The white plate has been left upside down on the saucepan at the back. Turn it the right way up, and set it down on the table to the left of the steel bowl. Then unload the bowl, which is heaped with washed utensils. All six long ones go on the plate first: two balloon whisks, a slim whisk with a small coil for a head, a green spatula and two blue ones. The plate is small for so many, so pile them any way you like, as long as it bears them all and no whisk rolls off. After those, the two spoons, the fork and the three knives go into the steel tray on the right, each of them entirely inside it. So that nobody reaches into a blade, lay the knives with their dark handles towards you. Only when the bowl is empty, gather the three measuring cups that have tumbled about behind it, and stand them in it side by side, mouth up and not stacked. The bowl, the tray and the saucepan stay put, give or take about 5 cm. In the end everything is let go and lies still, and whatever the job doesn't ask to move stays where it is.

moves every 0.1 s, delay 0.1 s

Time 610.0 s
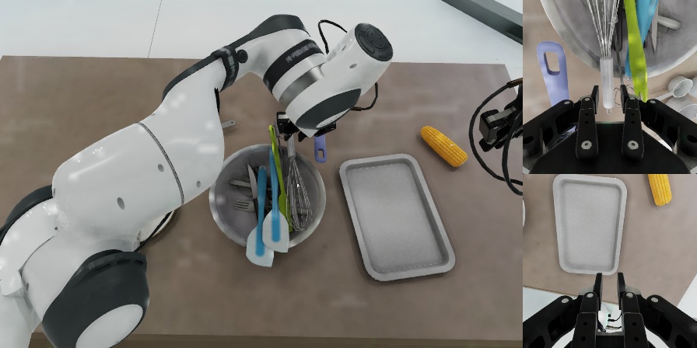C563 R598624322500600499598500521020e606556203 L520673358475596516403476494033e446603270

hold
L502506503
L503512505501501500500
L503516506
L502519505
L500519504
L499517503
L498516503
L498515502
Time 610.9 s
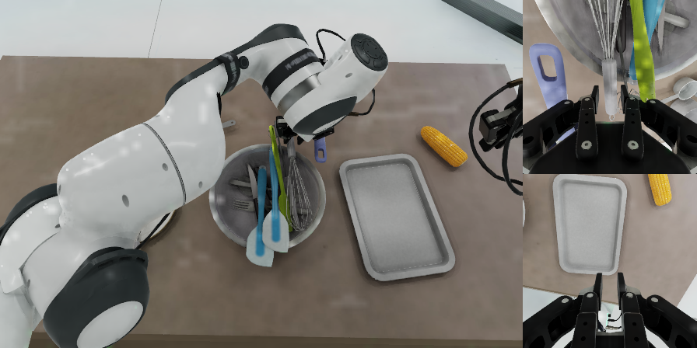C563 R598624322500600499598500521020e606556203 L520679359475596516403476495033e446603270

L498511501
L499506500
L499503500
hold
L499499500500500500467
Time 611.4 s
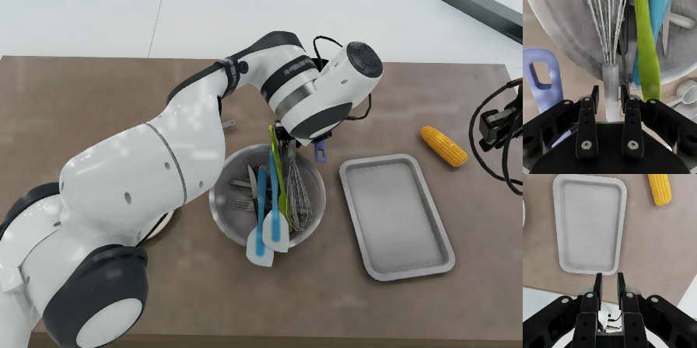C563 R598624322500600499598500521020e606556203 L520682359475596516403476495033e445603271

L499499500500500500467
L499499501500500500470
L499499500500500500481
L499499500500500500481
L499499500500500500481
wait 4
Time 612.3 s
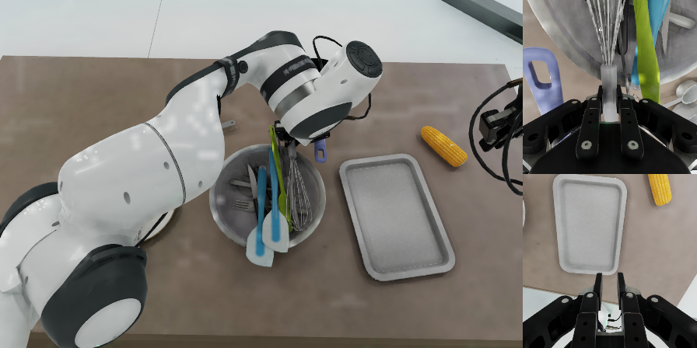C563 R598624322500600499598500521020e606556203 L519681359475596516403476495019e444602271

L501491500499500498490
L501481500499500496490
L502472499496500489490
L503466497492501482490
L501465494490501479490
L498464493489502479490
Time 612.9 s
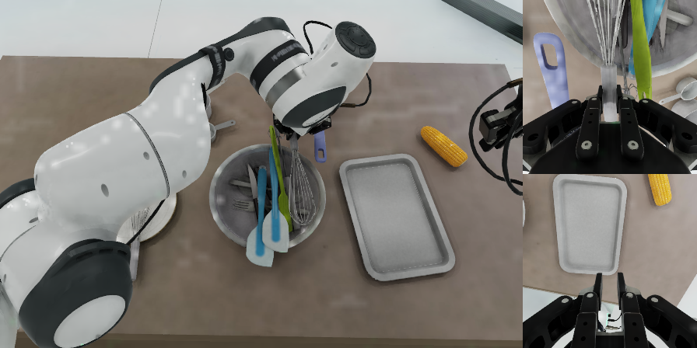C563 R598624322500600499598500521020e606556203 L520672361487598513401488494019e440597271

L490462487492498485490
L486460480495495491490
L476471469496482495490
L467483461497469496490
L458494456498459497490
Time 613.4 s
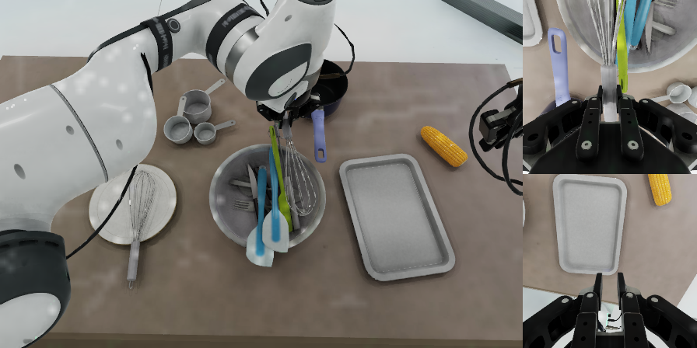C563 R598624322500600499598500521020e606556203 L513659356497600508402499480019e429584266

L451500456498455497490
L447501456498453497490
L446499456499452497490
L447497457499452496490
L450496457499452496490
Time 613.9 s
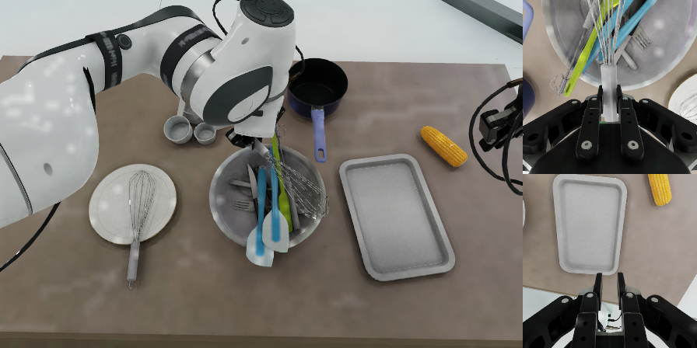C563 R598624322500600499598500521020e606556203 L493660343492600506430498429019e418570252

L451496458500452496490
L453496459500452495490
L455496460500452495490
L456495460500452495490
L456495461501453495490
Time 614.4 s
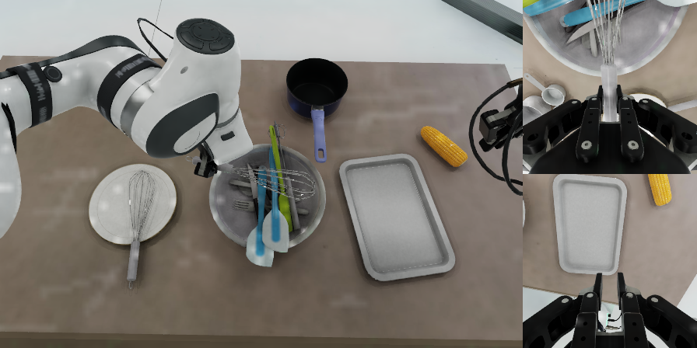C563 R598624322500600499598500521020e606556203 L471661329489599501485499401019e409561236

L457495462501453495490
L457495462502453495490
L458495462502452494490
L458495463502452494490
L459495463502452494490
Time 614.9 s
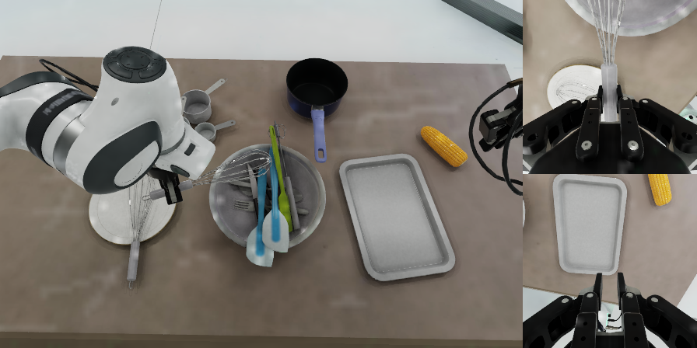C563 R598624322500600499598500521020e606556203 L451663315489599497544502410019e402558218

L459494464502453494490
L460494465503453495490
L461494465503453495490
L462495466503453495490
L465502468503454494490
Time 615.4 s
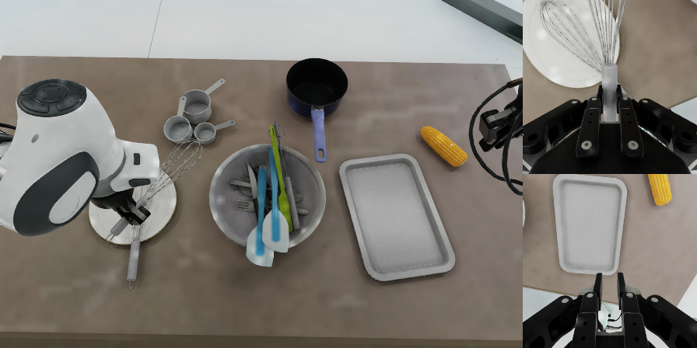C563 R598624322500600499598500521020e606556203 L429665301492599493591504458019e397560199

L468509470503456494490
L474525475503461494490
L479540481504464495490
L491530490503476495490
L501514498503486495490
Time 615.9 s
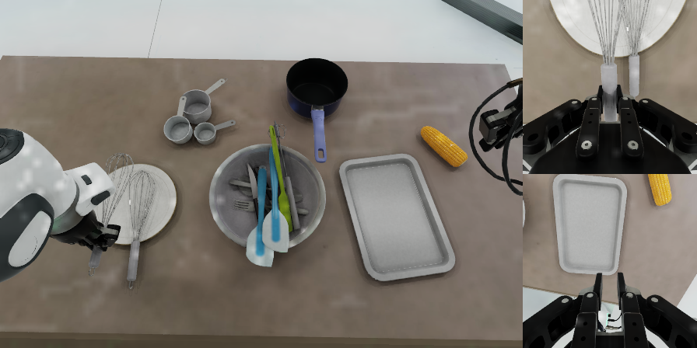C563 R598624322500600499598500521020e606556203 L416678290496600492600504500019e397562189

L509496506502493495490
L513487511503497495490
L514484512503498496490
L514484512503498496490
L511486510502499496490
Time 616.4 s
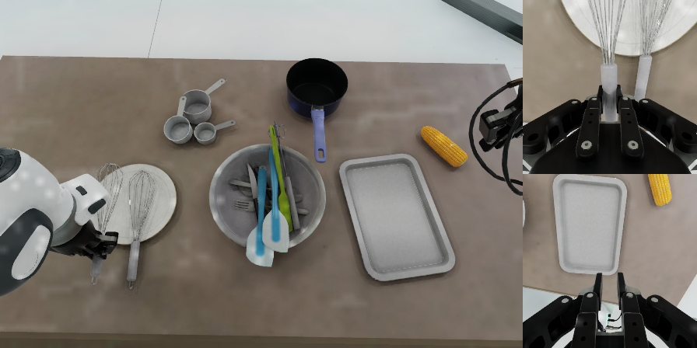C563 R598624322500600499598500521020e606556203 L416680290498600493600502505019e398563188

L508490506
L504495502
L501499499
L500501497
L500501497
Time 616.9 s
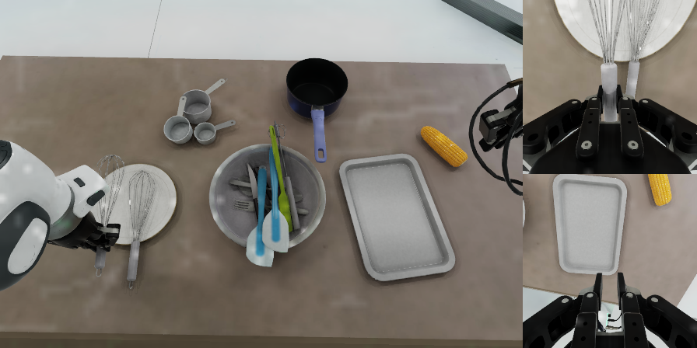C563 R598624322500600499598500521020e606556203 L418677292500600495600500506019e398563188

L500501498
hold
hold
hold
hold
